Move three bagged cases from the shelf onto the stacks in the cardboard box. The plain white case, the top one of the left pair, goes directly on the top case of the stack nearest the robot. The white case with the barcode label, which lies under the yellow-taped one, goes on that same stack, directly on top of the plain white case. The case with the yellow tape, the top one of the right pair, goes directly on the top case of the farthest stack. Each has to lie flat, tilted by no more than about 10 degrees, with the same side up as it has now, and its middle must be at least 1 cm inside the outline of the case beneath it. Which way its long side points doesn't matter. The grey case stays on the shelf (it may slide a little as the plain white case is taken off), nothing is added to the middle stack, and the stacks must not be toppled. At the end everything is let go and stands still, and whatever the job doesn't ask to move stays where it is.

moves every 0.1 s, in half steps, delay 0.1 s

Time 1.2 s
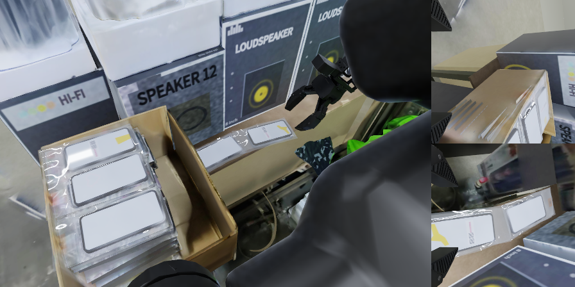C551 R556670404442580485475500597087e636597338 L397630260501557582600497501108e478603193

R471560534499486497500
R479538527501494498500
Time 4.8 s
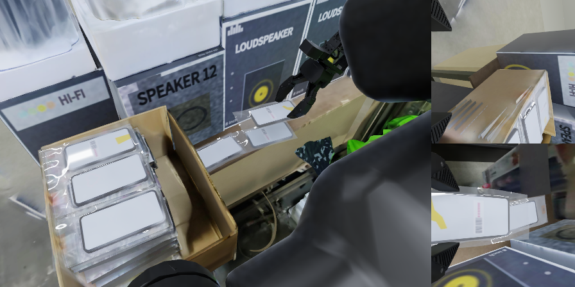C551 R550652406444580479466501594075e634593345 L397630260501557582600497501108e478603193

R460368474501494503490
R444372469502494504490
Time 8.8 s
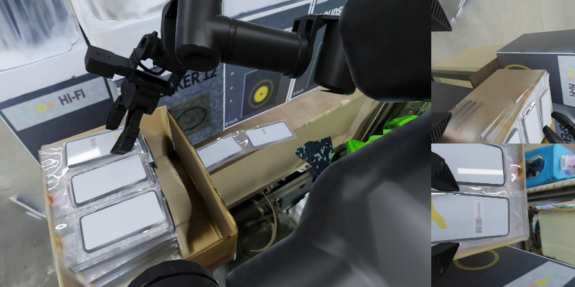C551 R437624349443579477464500593075e556573353 L397630260501557582600497501108e478603193

R500500500499500502511
R505490499500500500508
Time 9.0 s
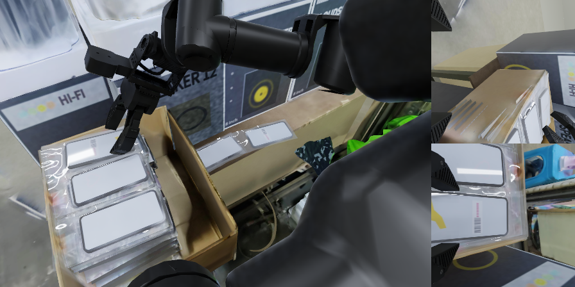C551 R436624349442578477463500593080e556573353 L397630260501557582600497501108e478603193

R509480496
R527458502e522478527
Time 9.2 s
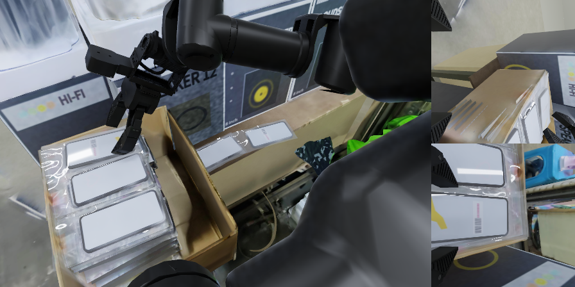C551 R437623349442578477463500593086e556573353 L397630260501557582600497501108e478603193

R544442507e536474537
R576432528
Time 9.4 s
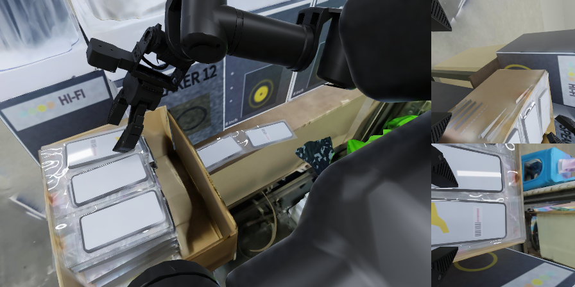C551 R442617349442578477463501593086e560571357 L397630260501557582600497501108e478603193

R598430534503498502500
R614444546506500501500
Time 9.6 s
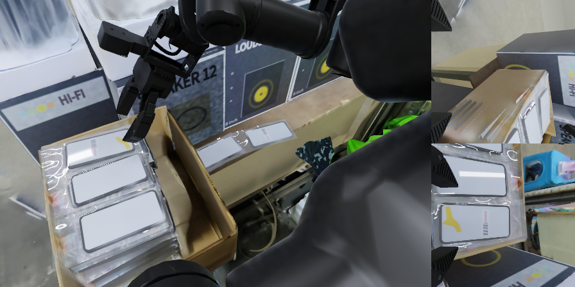C551 R449612351443578477463500593086e565569361 L397630260501557582600497501108e478603193

R621458548509498501500
R624480550510498499500
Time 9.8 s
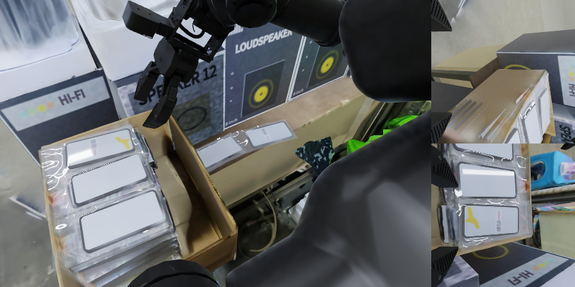C551 R460607355442579479463498593086e575568366 L397630260501557582600497501108e478603193

R629494553512498500500
R627516552516498500500
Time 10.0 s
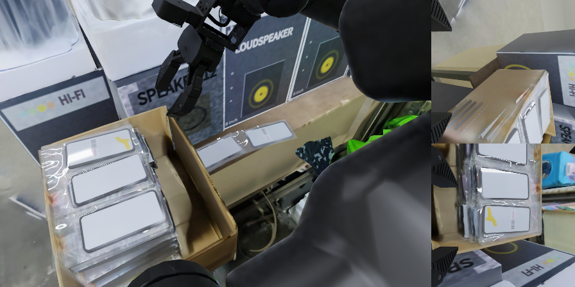C551 R476605362442580482462493592086e590567370 L397630260501557582600497501108e478603193

R625532552519496499500
R617562546523496497500
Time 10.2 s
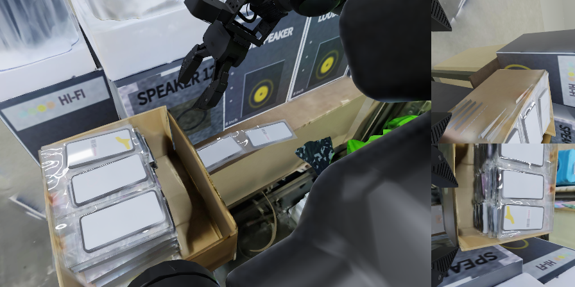C551 R485606366442580486461488591086e601567370 L397630260501557582600497501108e478603193

R611582544527496497500
R592606529527496497500
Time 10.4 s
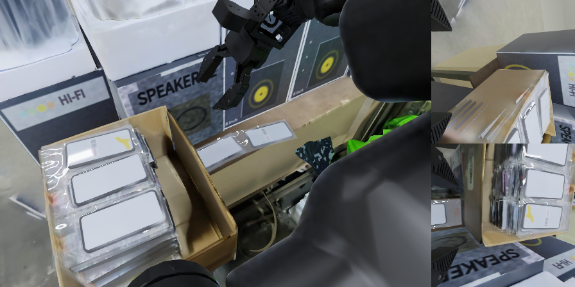C551 R495612372442581493460479589086e614566369 L397630260501557582600497501108e478603193

R578622525527498497500
R559636509524496498500
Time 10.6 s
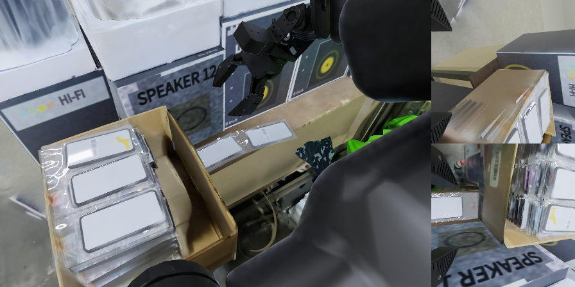C551 R505624377441581503459467585086e626568366 L397630260501557582600497501108e478603193

R548644505524496498500
R531648495522498499500
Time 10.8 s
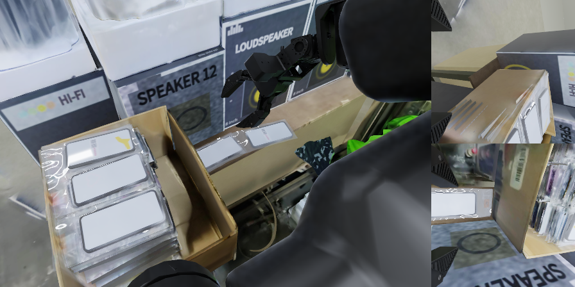C551 R508634378441580509459460582086e630570363 L397630260501557582600497501108e478603193

R523652493520500498500e504566465
R507650488519498499500e488576465
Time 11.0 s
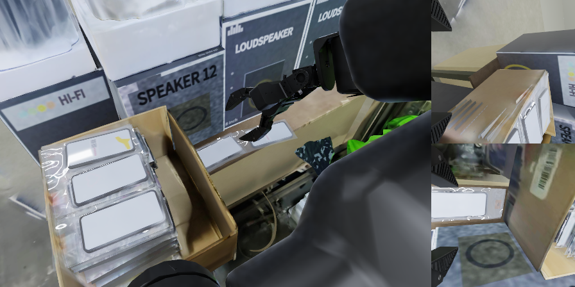C551 R510647380440579517459452577086e631575360 L397630260501557582600497501108e478603193

R498652483516498500500
R491642483512500500500
